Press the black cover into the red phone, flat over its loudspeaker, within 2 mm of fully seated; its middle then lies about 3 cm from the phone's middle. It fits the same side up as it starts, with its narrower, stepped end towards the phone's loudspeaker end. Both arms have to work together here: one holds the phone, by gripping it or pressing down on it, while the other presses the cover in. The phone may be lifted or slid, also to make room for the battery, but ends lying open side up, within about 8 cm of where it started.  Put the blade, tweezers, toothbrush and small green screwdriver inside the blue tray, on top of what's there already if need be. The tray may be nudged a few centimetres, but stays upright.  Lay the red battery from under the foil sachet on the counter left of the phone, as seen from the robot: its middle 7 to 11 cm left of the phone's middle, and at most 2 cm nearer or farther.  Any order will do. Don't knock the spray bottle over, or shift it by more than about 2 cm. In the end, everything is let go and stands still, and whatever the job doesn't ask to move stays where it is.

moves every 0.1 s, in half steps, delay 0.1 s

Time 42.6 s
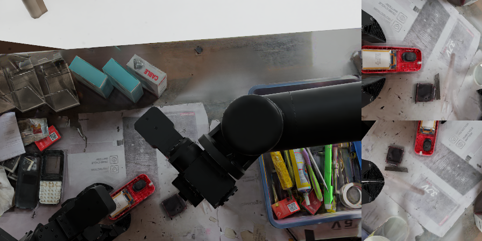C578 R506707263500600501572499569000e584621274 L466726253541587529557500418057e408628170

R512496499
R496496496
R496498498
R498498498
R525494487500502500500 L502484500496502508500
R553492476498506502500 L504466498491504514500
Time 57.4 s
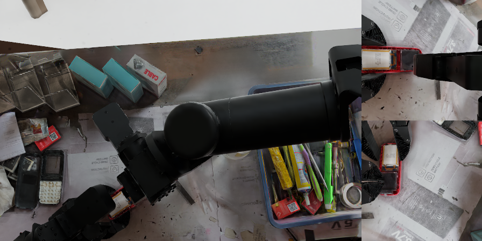C578 R478718260487599492581515556000e564624273 L466726253542586528556499417046e431635158

R494514498
R494512502
R492512500
R494514500
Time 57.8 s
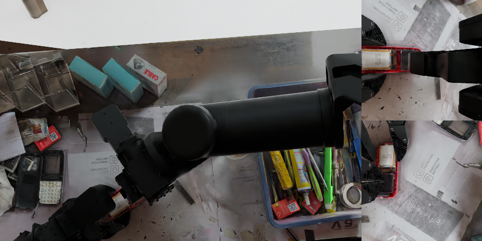C578 R477720260486599491581516556000e563627271 L466726253542586528556499417046e431635158

R498510498
R500506500
R502504500e500512490
R502504500e502512492
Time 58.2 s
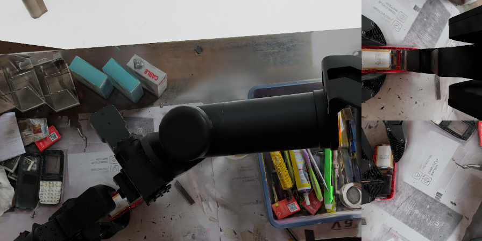C578 R476721260486599492581516556000e562627271 L466726253542586528556499417046e431635158

R502504498
R504504504
R504502502
hold
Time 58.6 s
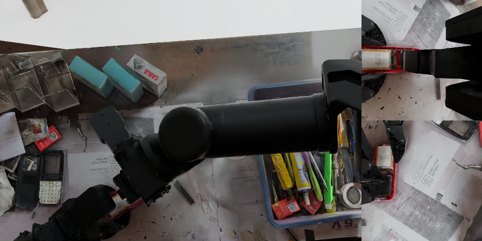C578 R476722260486599491581516556000e562628270 L466726253542586528556499417046e431635158

hold
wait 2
R500504500
hold
hold
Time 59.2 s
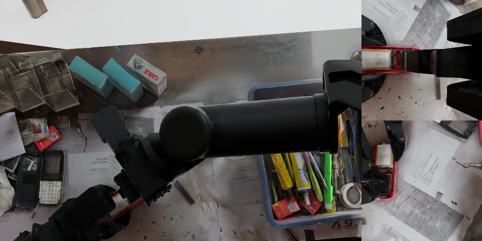C578 R476722260487599492581516556000e562628270 L466726253542586528556499417046e431635158

hold
R496512496
R496516496
R498514496
R498508498
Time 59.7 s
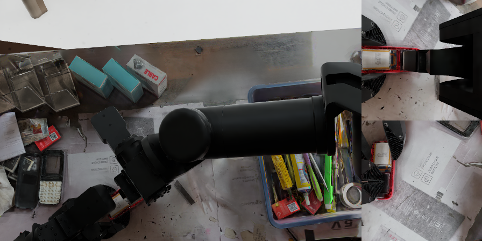C578 R476724260486599491582516556000e561629269 L466726253542586528556499417046e431635158

R500506498
R498506498
R498506496
R498506496
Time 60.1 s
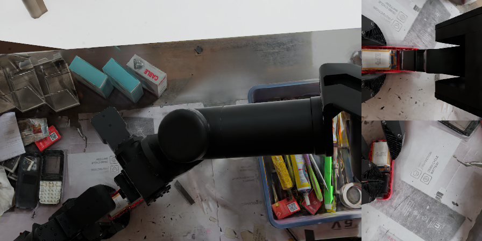C578 R476725260486599491581516556000e561629269 L466726253542586528556499417046e431635158

R500500500
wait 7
R520482501504498494524
R540462500506496490524
R554472499508494490519
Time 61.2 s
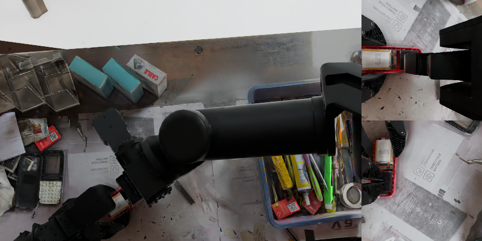C578 R480722260491599493581511557016e563629269 L466726253542586528556499417046e431635158

R560490499508494492508
R560502495506496492500e546510492
R542502496504498494500e533510489
R528506491500498498500
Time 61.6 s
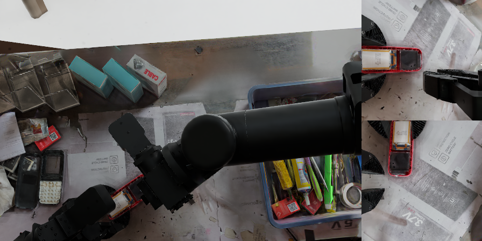C578 R490721260496600498580505560023e570629270 L466726253542586528556499417046e431635158

R526508495502496498500
R528512497
R522510495502498496500
R518508497
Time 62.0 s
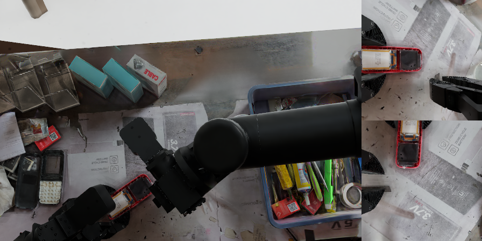C578 R495723259497600499579503561023e574629269 L466726253542586528556499417046e431635158

R514506497
R514506497502500498500
R514506497
R514508497502498498500
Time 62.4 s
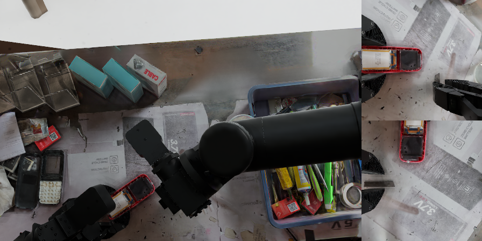C578 R499724259499600500579501562023e576629269 L466726253542586528556499417046e431635158

R510506498
R502502496
hold
hold
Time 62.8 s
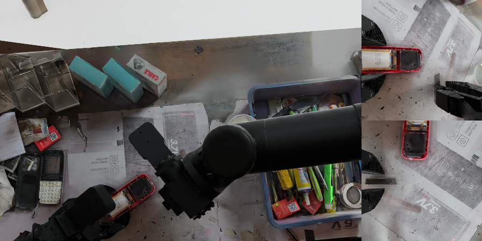C578 R500725259500600500578500562023e577630269 L466726253542586528556499417046e431635158

hold
R500506498
R500512500
R500514500
R498514500
R498512500
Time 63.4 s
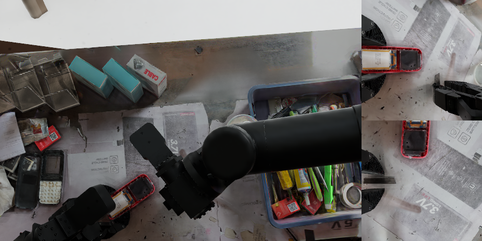C578 R500727259500600501578500562023e576630268 L466726253542586528556499417046e431635158

R498510500
R498508500
R498506498
R500500500
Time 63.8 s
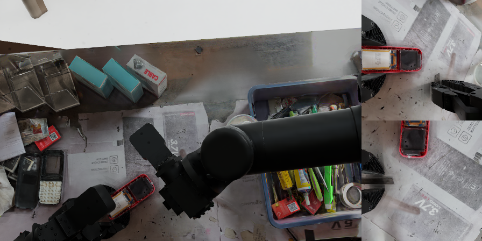C578 R500728259499600501578500562023e576631268 L466726253542586528556499417046e431635158

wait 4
R500502500
R500502500500500500476
R500502500500500500476
R500502500500500500485
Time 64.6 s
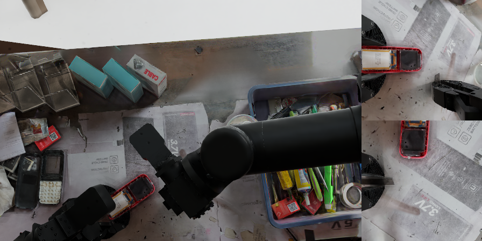C578 R500728259499600501578500562009e576631268 L466726253542586528556499417046e431635158

R500502500500500500491
R500502500500500500491
R500500500500500500491
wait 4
R506472500 L500500500500500500515
R510442498 L500500500500500500515
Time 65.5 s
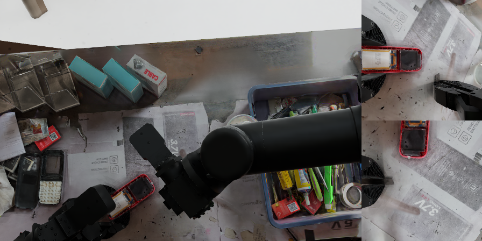C578 R500728259500600500578500562009e576630268 L466726253542586528556499417047e431635158

R506430504 L500500500500500500511
R518434505502502502491 L500500500500500500505
R532436503502504502491
R536442502500504502491
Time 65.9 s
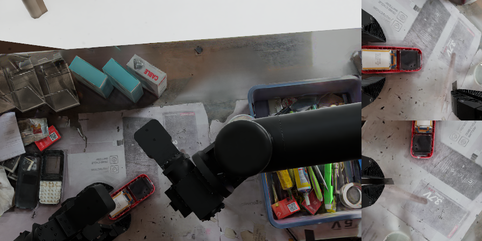C578 R505714258500600500579500561009e584626270 L466726253542586528556499417059e431635158

R544454500500510502491e556464509 L498480502
R558464501502516500491e566462503 L496458504500500502500
R562470499502514500491 L494452506
R564478499500512500491 L479468525500500504483
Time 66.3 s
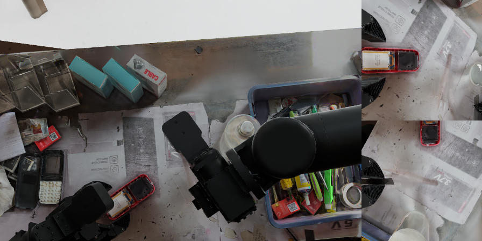C578 R516706258500600500584500554009e597620269 L466720254541587528556500417059e430635159

R566484501500514500491 L460484546498500504483
R566484505502514500491 L451488562500498504487
R562488509502512502491e561460483 L451494562500498504495
R561494513500512502491e557456483 L453498560
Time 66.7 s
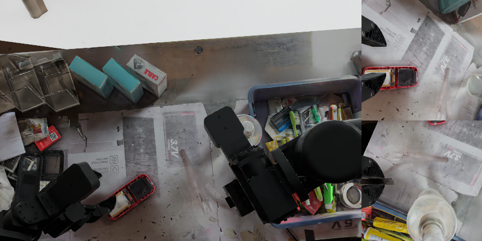C578 R528704258500600500588500547009e609616265 L459718262540588526557499418044e427638164

R567496521502512498491 L449498562500500504500
R541496514502508500491 L466498540
R537500516500506500491 L468498541500498504500
R549502524500506500491 L462502548
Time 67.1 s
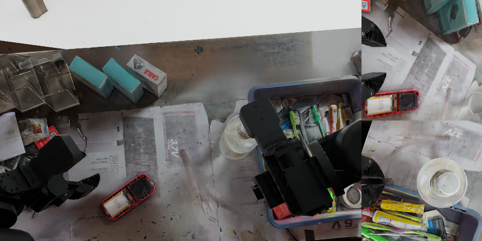C578 R539704260500600500591500540009e618610261 L451718271538589526557500418043e423641174

R562506535502510500491 L453500560498500502500
R539502524502508500491 L468498539e478504539
R535514524502506500491 L466498540500498504500
R539524528500508500491 L462502548
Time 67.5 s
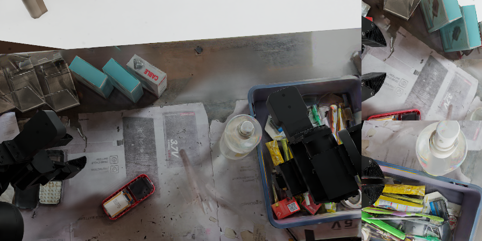C578 R548705264499600500593501536009e624606256 L444718280537590525557499418043e420643183

R551530530500510498491 L457500554
R535520522502506498491 L470500539
R521524513 L481508523500500502500
R512530509 L489514516
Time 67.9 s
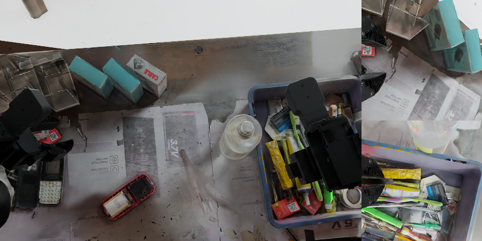C578 R556710269500600501595500531009e627605254 L437718289535590525558500418043e417644190

R510530504 L491514512
R506524504 L492512510
R504520502 L494510508
R504516502 L496508508
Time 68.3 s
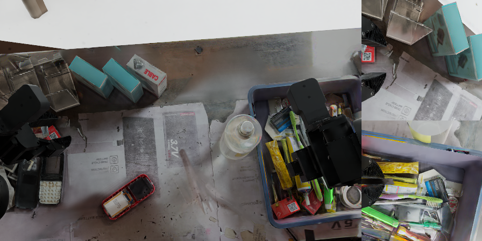C578 R558716271500600501595499531009e626606254 L435721291535590525558500418043e417645193

R502512502 L496506508
R500512504 L496506506
R500512504 L496506506
R502512502 L498506506
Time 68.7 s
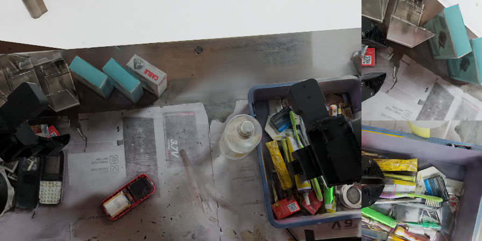C578 R558718271500600501595499531009e626607254 L435722292535590525558500418043e417645194

R502508500 L498504504
R500504500
hold
hold
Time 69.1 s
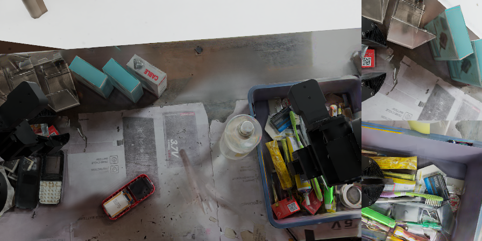C578 R559720271500600501595499531009e625607254 L434723293535590525558500418043e417645195

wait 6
L498506500502500496500
L496510498504500492500
L490512496504498490500
L492508496502498494500
L494510498
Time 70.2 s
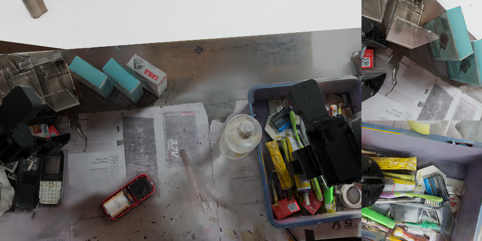C578 R559720271500600501595500531009e625607255 L434724293540588527557500418043e417645194

L498510498
L500510498
L502508500
L502508500
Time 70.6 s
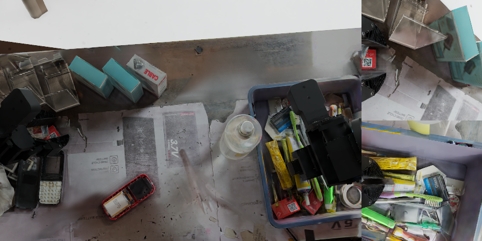C578 R559720271500600501595500531009e625607255 L433726292540587528558499418043e418645194

L500506500
L500506500
L500508500
L500500500
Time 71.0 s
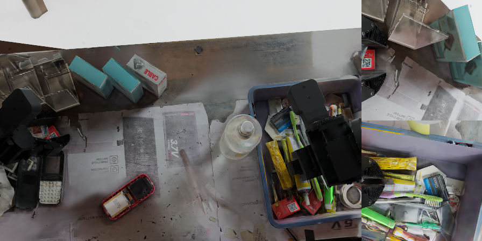C578 R559720271500600501595500531009e625607255 L434727293540587528558500418043e418645194

L500500500
hold
hold
L500500498
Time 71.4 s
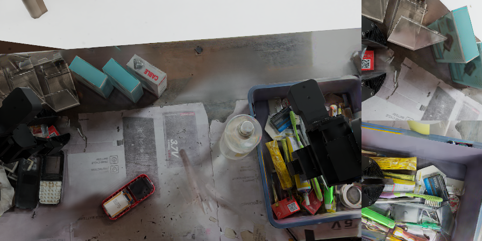C578 R559720271500600501595500531009e625607255 L434727293540587528558500418043e418645195

L500498498
L500498498500500500477
L500498500502500500477
L498498500502500500483
L498500500500500500490
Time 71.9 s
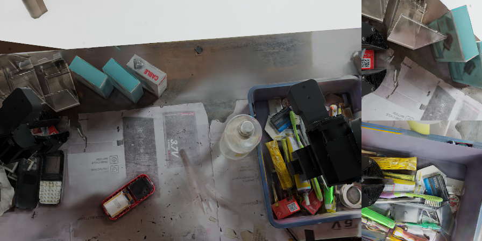C578 R559720271500600501595500531009e625607255 L434727293540587528558500418032e418645194

L498500500500500500490
L498500500500500500490
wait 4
R500500500500500500515 L510498498500516500490
R500500500500500502515 L522498497500532500490
R500500500500500500512 L530498497500538500490
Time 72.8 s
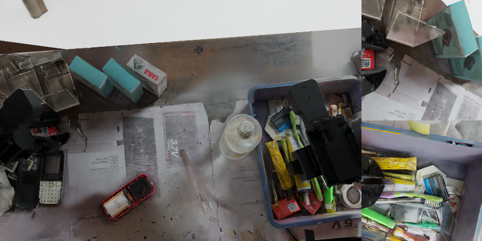C578 R558720271499600501595500532018e625607254 L435726293543587524548500412032e416644196

R502500500500500500506 L534498496500538500490
R504474498 L540494494500528500490
R506446496 L544492494500518500490
R506430500 L556486491500504500490
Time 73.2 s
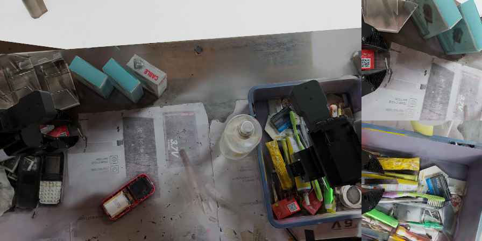C578 R559717270500600500595500532023e627606254 L442726291546587515531500405032e414643199

R504430502 L562482491500492500490
R504432502 L564484469500484498490
R504432502 L552484448500480498490
R502456504 L532492459500488498490
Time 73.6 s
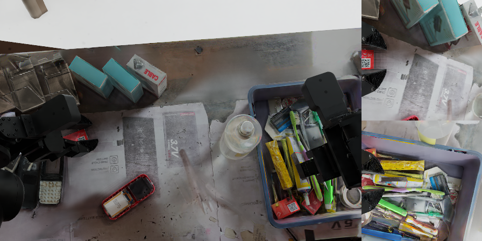C578 R561704269500600500595500531023e631600250 L452723288545587518538500407032e417645194

R500482506 L512498455500490500490
R500496502 L499498442500486500490
L503502438498488498490
L501502444500488500490
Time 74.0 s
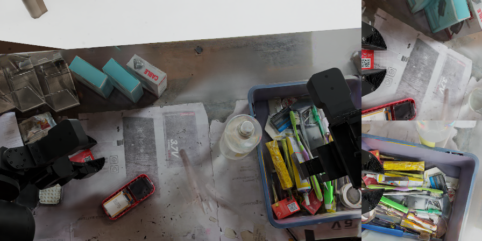C578 R561700269500600500595500532023e632598249 L455722277544587522546500411032e421643182

L498500452500490500490
L500502454498492500490
L498502466500492500490
L501502472500494500490
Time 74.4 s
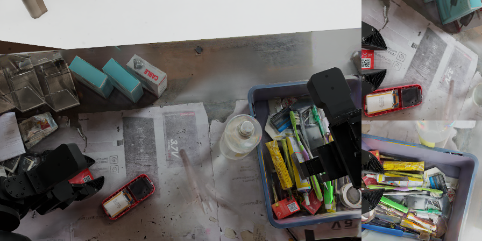C578 R561700269499600501595500532023e632598249 L454722268542587525552500415032e423640172

L501506480
L503510488
L500510492
L502510492500498498490
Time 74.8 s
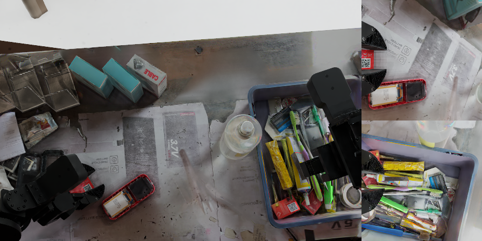C578 R561700269499600501595500532023e632598249 L454724265541587526554500416032e424639168

L502510492
L502512492
L502508494
L502504496
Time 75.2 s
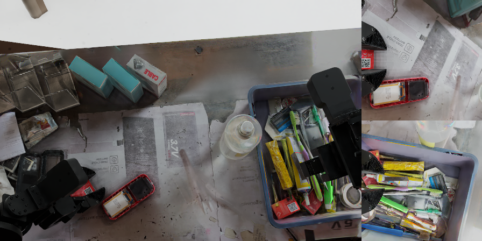C578 R561700270499600501595500532023e632598249 L454726263541587526554500416032e425639167

hold
hold
hold
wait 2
L502500500500498500514
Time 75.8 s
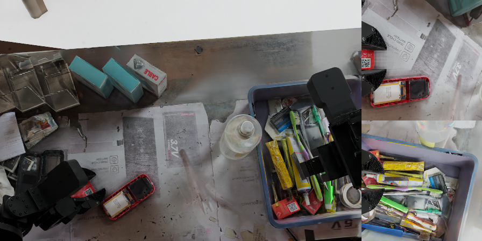C578 R561700270499600501595500532023e632598249 L454726263541587526554500416032e425639167

L502500500500498500510
L502500500500500500507
hold
hold
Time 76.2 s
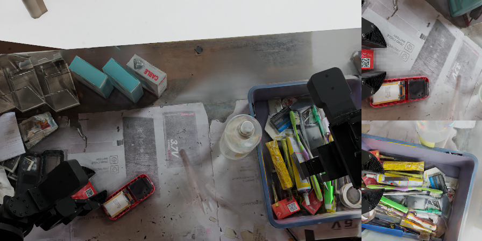C578 R561700270499600501595500532023e632598249 L455726263541587527555500416040e425638167

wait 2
L500464502
L500430502
L498412504
L498414500
L498448500
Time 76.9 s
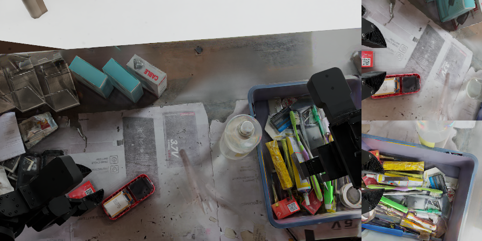C578 R561700270499600501595500532023e632598249 L455711263542587526555499416040e424636165

L498484500
hold
hold
hold
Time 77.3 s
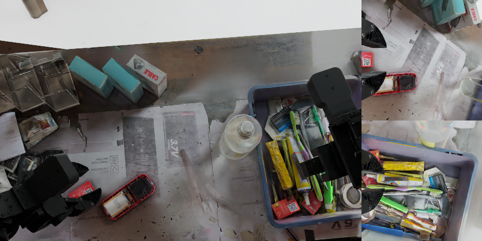C578 R561700270499600501595500532023e632598249 L455709263541587527555500416040e423635164

hold
hold
hold
hold
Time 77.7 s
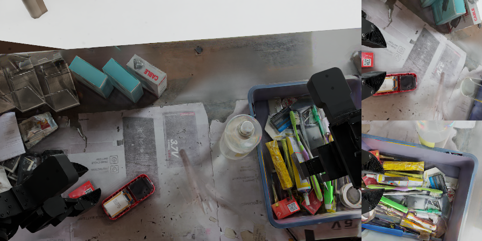C578 R561700270499600501595500532023e632598249 L455709263541587527555500416040e423635164

hold
hold
hold
hold
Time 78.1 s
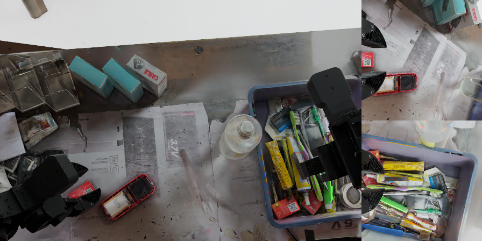C578 R561700270499600501595500532023e632598249 L454709263541587527555500416040e423635164

hold
hold
hold
hold
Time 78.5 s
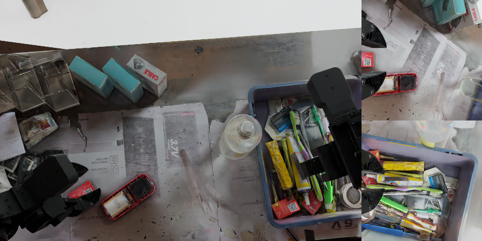C578 R561700270499600501595500532023e632598249 L454709263541587527555500416040e423635164

done
